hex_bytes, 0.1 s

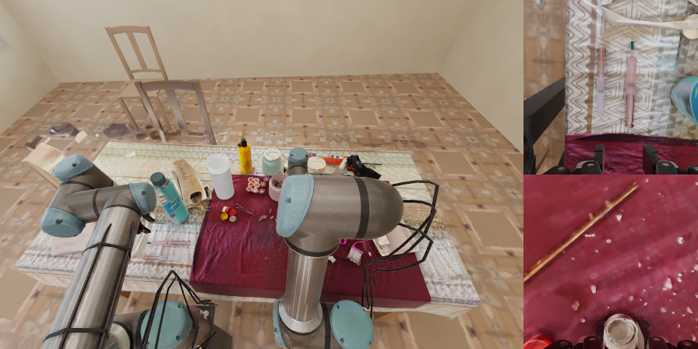R 121 916 601, 0 100 0, -51 0 -86, 32. L -414 697 365, 21 98 0, 0 0 100, 38. Camera 929, -2 77 64, 100 3 0

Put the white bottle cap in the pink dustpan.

7F87F6802800800800FF77FC8007FA800800800913
